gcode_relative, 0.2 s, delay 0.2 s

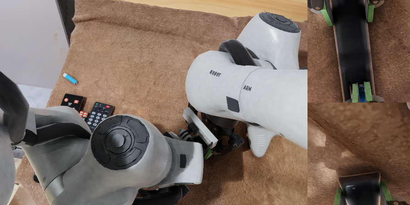R 469 -28 24, -28 20 -94, -55 -83 -1, 49. L 376 26 41, 23 -15 -96, -54 -84 0, 10. Camera 152 -5 750, 48 13 -87, 27 -96 0

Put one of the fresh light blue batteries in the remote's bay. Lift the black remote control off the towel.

T1 G91 G1 X0.0 Y0.0 Z0.0 A0.0 B0.0 C0.0 S8.6
T2 G91 G1 X-2.3 Y1.3 Z0.3 A0.1 B0.2 C-0.1 S22.8
